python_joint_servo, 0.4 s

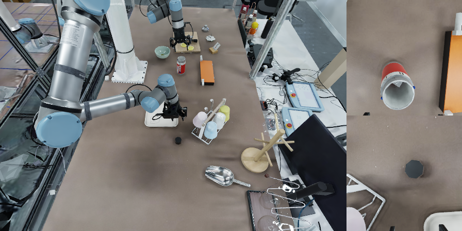R joints 47 -104 115 -62 109 -211, 409 -536 117, 22 -4 -98, -97 7 -22, 61. L joints -28 -137 -106 -81 -101 197, 409 11 209, 18 -14 -97, 98 1 18, 87. Camera 413 -1138 1000, -3 58 -81, 100 6 0
right.servo_j([0.821, -1.812, 2.013, -1.080, 1.897, -3.681])
right.gripper.move(0.061)
left.servo_j([-0.486, -2.390, -1.849, -1.416, -1.769, 3.440])
left.gripper.move(0.087)

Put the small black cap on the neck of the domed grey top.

right.servo_j([0.862, -1.870, 2.050, -1.117, 1.973, -3.689])
right.gripper.move(0.062)
left.gripper.move(0.088)
